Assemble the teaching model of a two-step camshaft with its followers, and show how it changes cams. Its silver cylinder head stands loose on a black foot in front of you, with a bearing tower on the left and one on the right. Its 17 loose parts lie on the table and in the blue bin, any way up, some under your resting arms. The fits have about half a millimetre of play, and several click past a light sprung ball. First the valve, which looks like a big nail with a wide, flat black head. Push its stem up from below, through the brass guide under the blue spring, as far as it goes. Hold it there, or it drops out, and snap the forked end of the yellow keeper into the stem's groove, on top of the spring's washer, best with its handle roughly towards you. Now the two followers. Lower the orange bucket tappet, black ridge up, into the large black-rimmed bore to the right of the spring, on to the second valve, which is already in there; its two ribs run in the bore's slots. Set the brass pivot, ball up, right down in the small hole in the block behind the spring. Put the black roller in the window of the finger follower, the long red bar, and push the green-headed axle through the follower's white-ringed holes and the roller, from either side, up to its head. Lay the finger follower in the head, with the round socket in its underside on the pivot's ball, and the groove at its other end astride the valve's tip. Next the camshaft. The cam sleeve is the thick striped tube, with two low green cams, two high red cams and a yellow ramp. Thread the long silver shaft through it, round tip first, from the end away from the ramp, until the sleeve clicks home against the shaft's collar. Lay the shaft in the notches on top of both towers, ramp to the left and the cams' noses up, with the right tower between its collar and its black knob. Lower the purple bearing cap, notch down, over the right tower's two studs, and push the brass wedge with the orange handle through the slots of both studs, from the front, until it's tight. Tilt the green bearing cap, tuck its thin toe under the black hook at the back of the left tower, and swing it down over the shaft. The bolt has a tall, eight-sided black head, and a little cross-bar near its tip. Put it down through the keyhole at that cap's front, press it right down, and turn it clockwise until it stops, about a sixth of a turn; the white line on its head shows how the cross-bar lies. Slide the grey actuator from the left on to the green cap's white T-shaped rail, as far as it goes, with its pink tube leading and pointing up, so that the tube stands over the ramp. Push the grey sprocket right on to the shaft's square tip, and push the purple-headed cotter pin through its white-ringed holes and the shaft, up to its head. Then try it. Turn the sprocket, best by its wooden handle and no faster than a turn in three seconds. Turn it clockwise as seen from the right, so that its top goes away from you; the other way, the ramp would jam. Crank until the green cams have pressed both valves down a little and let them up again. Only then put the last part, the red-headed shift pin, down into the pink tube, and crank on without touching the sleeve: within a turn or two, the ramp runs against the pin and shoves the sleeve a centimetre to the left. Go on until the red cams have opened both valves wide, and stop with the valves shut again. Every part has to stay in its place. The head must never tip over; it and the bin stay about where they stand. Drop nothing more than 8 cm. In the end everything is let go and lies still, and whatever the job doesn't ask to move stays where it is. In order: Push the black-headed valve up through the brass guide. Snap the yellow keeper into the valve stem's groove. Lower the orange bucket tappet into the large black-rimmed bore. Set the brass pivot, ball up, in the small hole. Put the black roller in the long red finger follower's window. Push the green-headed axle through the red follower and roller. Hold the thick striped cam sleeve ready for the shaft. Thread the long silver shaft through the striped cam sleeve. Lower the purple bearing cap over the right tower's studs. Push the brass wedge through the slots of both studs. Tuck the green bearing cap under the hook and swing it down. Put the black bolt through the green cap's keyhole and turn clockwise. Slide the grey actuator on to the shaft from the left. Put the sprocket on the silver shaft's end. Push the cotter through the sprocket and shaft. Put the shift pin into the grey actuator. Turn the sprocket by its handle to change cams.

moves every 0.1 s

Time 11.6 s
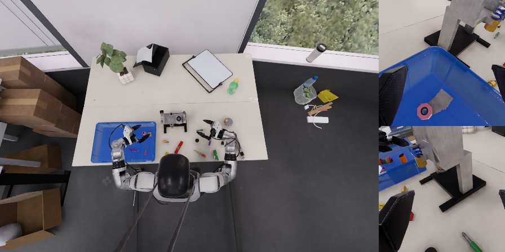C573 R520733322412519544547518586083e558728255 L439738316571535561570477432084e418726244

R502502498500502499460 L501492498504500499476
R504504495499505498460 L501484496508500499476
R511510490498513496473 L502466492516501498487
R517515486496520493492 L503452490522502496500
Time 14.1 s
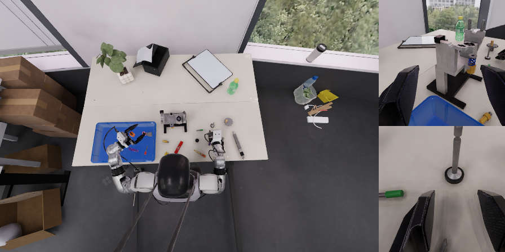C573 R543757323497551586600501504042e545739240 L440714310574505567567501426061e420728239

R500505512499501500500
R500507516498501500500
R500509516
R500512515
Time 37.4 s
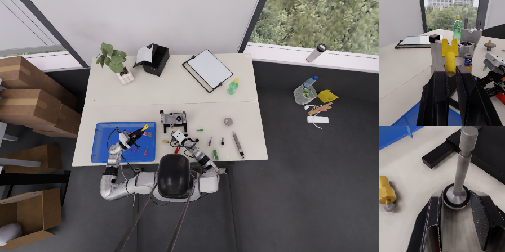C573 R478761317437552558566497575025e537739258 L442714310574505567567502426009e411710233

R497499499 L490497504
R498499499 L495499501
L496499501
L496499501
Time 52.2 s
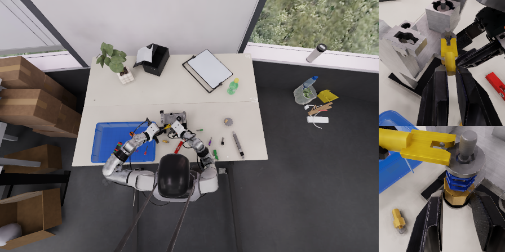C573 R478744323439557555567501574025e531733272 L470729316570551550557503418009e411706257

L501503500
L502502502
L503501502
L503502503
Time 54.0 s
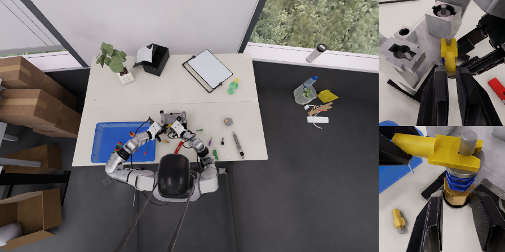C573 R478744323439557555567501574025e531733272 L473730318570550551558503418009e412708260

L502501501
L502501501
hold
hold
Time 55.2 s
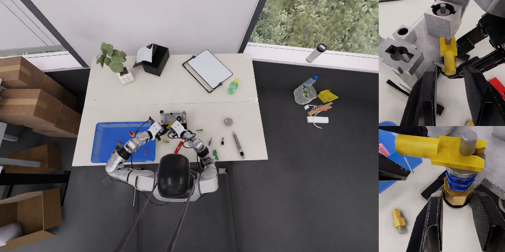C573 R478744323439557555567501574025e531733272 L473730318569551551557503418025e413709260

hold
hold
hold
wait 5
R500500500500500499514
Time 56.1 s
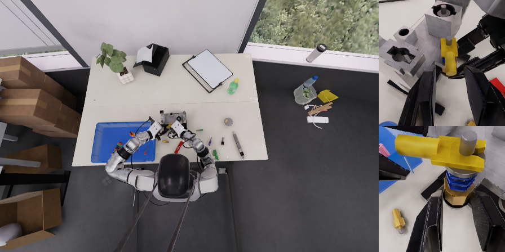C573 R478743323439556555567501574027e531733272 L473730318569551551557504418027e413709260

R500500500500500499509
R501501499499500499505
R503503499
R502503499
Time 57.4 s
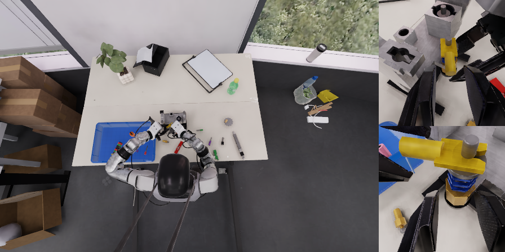C573 R478743323439557555567501574034e531733272 L473730318569551551557504418027e413709260

R505496497
R508494495501501500500
R510492492
R512491491
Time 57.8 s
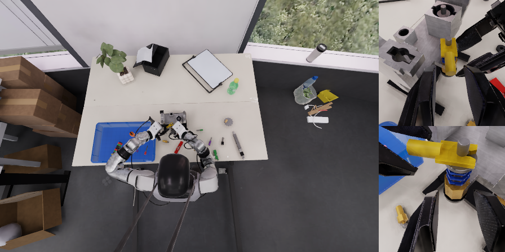C573 R480740321439556556568500573034e531733271 L473730318569551551557504418027e412708260

R510493492 L497498498
R508496493e508498501 L495496497
R506498494e509498501 L492494493
R504499494 L491492491
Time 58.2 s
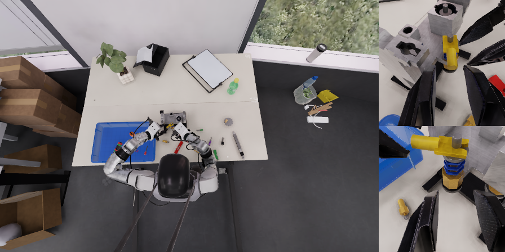C573 R483738319439556556568500573034e533733272 L470729317568552552558504419027e411706258

R502498496 L490490490
R504498497 L492489491
R504498497500499500526 L493490492
R504498497500499500526 L493491493
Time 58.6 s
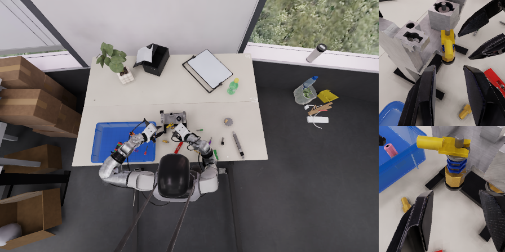C573 R483737318439556556568500574051e534733272 L467726314568552551558504419027e409702253

R504498498500500500515 L493492495501501499527
R503499497 L494491496501500499527
R504499497 L483493501501496500516
R503499497 L472494506500492502500
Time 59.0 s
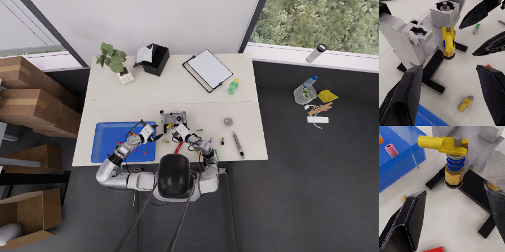C573 R484737317439555556568500573059e536733271 L463724312567553552559504420054e409698249

R508500495496501504500 L452500512499485504500
R512501492493503509500 L438505516499479505500
R527498494492507519500e536505470 L429516510497475506500
R538492498493510527500e546504456 L427522504496474507500
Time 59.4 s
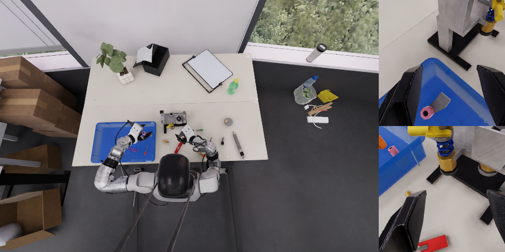C573 R492738315436552556572515568059e541734265 L443729315551558564577503436054e408698243

R543481503500509529500 L429529494494475507500
R543472506507508527500 L431533487492475506500
R552467511515507518500 L439533482492478505500
R554467509517505514500 L447532480492481505500
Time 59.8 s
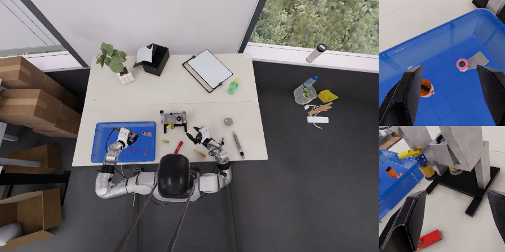C573 R507731316429529564570532564059e554733249 L421740311529567569592502460054e409702235

R555465507521501507500 L461525483493486504500
R554464504524499502500 L472518487495490503500
R545466500524495496500 L484511492497494502500e502506495
R536470497522493493500 L490507494498497502500e502505496
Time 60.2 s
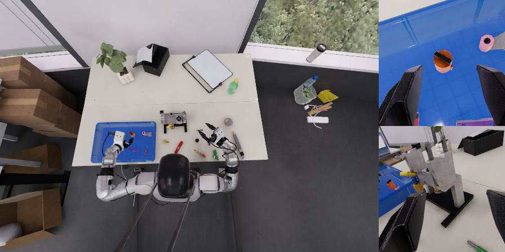C573 R523719316426509566567516573059e559729243 L413745308520570569595502470054e410704233

R524479497516493492500 L494505496
R517487497511494493500 L496504496
R510494499506497495500 L497503497
R507498500502499497500 L497503497
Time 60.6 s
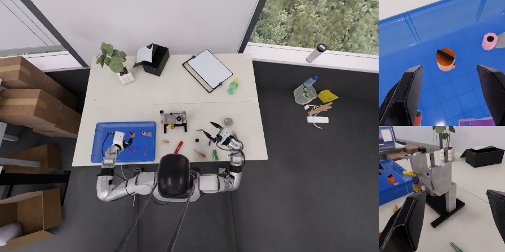C573 R527715316422506562562502578059e561727244 L413745308519570569596503471054e410704232

R504499500 L497503497
R504500500 L498502498
R504500500 L499501499
R504500500
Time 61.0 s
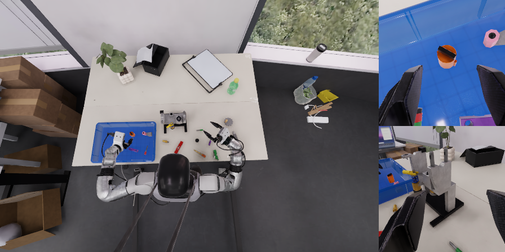C573 R528714316422506562562501579059e561727244 L412746307518571568596504471054e410704232

R503500500
hold
hold
hold
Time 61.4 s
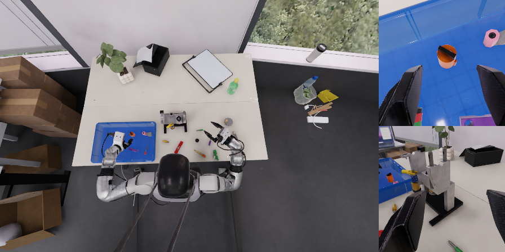C573 R528714316422507562562502578059e562726244 L412746307518571568596504471054e410705233

L502510507501504498500
L503520514502507497500
L505525516501506498500
L505524512499503500500
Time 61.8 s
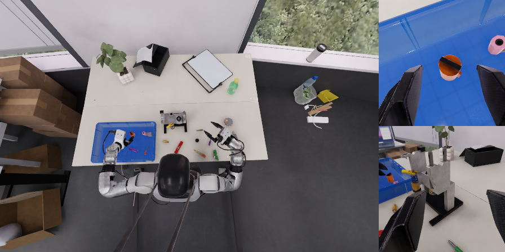C573 R528714316422507562562502578059e562726244 L413750312523568569594502466054e410708237

L505519507
L504514506
L502508503
L502504501
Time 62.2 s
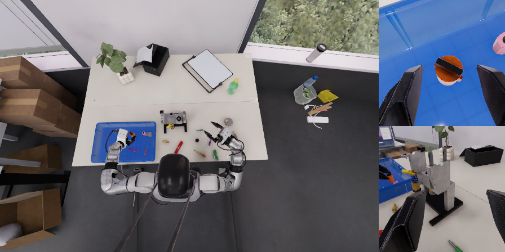C573 R528714316422507562562502578059e562726244 L414754314524570568594501466054e410710240

L501501501500501500460
L501500501501501500460
L502500501500501500472
L502499501500501500487
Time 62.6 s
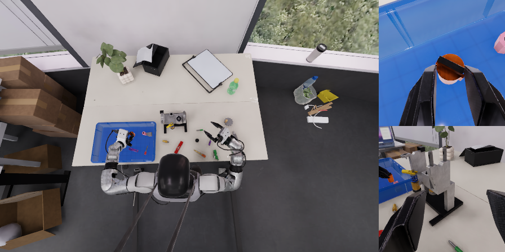C573 R528714316422507562562502578059e562726244 L414755314524569568594502466026e410710240

L502500501500501500487
L502499501500501500488
L501494501
L501489500
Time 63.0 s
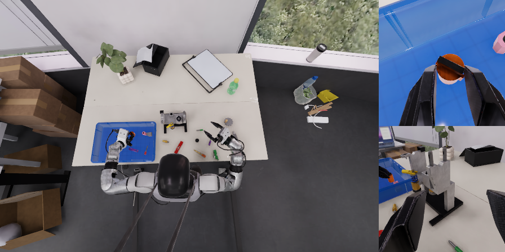C573 R528714316422507562562502578059e562726244 L414754314524570567593503464026e410710240

L500481501
L500475501
L500481502
L500490501
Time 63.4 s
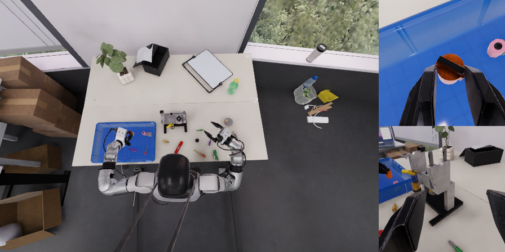C573 R528714316422507562562502578059e562726244 L414749314523571567593503464026e409706239

L500495502
L500496501
L500498501
L500497501
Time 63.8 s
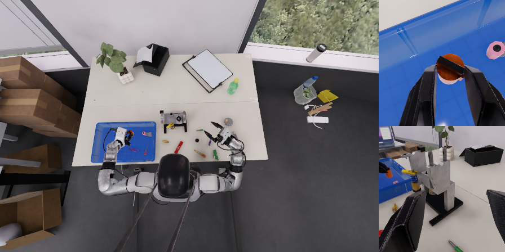C573 R528714316422507562562502578059e562726244 L414748314524570567593503464026e409706239

hold
hold
hold
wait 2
L491501502500493500490
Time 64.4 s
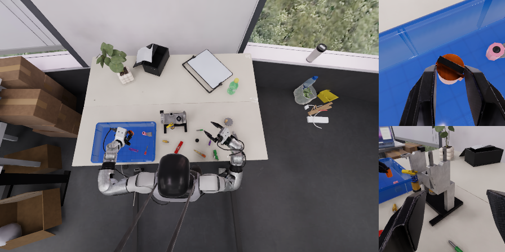C573 R528714316422507562562502578059e562726244 L414748314523570568594503465026e409707240

L482502505500487500490
L465504509500477499490
L454506511500470499490
L459508507499473499490
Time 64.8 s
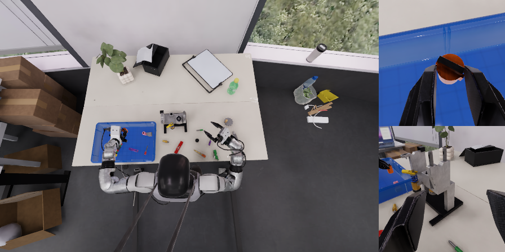C573 R528714316422507562562502578059e562726244 L403748318505568573600503491026e410709241

L469509502498479499490
L483507500498489500490
L493505499499495500490
L499503499
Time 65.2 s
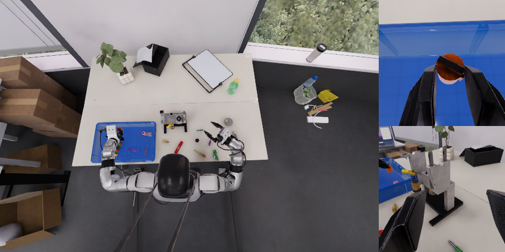C573 R528714316422507562562502578059e562726244 L396749319495569572600502505026e410710243

L500502500
hold
hold
hold
hold
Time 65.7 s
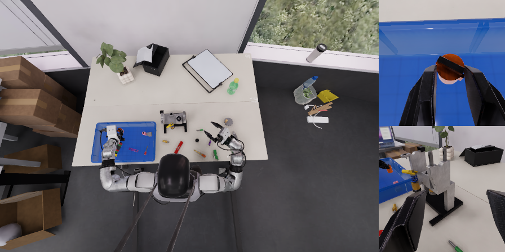C573 R528714316422507562562502578059e562726244 L397750319495569572600502505026e410711243

hold
hold
L500504500
L500507499
L500509499
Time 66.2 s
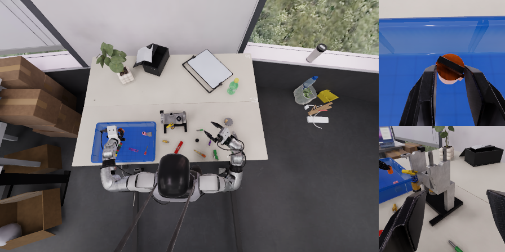C573 R528714316422507562562502578059e562726244 L397751319496569572600501505026e411712243

L499510499
L499509499
L499508499
L500505500
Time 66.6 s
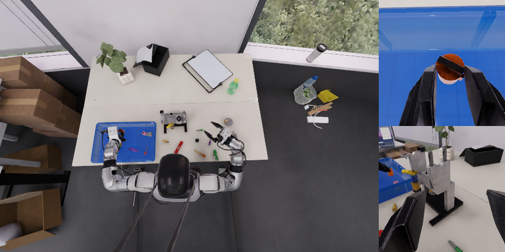C573 R528714316422507562562502578059e562726244 L397754318495569572600501505026e411713243

L500502500
L500501500500501500518
L500500500500501500518
L499500500500501501513
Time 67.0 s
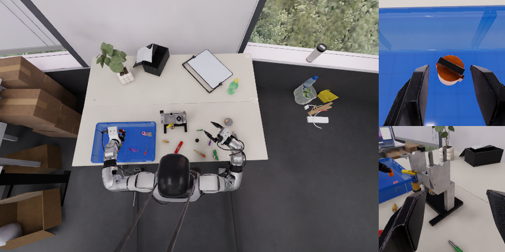C573 R528714316422507562562502578059e562726244 L397754319496569572600501505041e411713243

hold
hold
hold
hold
L500495494
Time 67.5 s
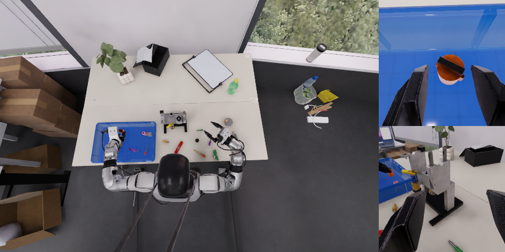C573 R528714316422507562562502578059e562726244 L397754318496569572600502504042e411713242

L501490489
L502479481
L504470478
L504475485
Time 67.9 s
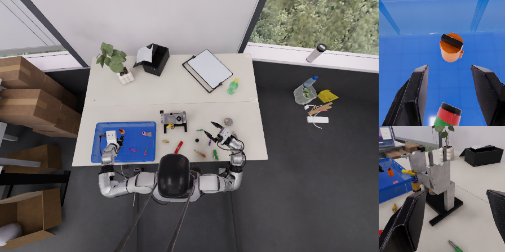C573 R528714316422507562562502578059e562726244 L396750310495571570600504504042e410709236

L503482498503500498500
L501491504
L500497501
hold
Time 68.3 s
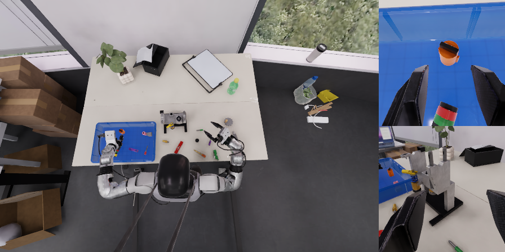C573 R528714316422507562562502578059e562726244 L397747310495569572600503504042e410708235

hold
hold
hold
hold
